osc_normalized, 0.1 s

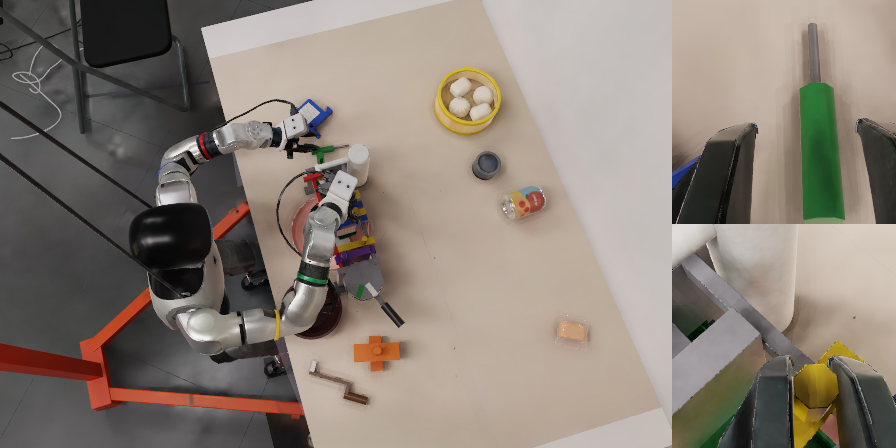R 367 113 169, 52 57 -64, 75 -67 0, 12. L 328 307 57, 85 -4 -53, -6 -100 -1, 32. Camera 224 -340 1413, 7 29 -95, 97 -24 0

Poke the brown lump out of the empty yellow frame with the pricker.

[0.003, -0.008, 0.003, -0.002, 0.000, -0.005, 1.00, 0.000, 0.000, 0.000, 0.000, 0.000, 0.000, 0.22]
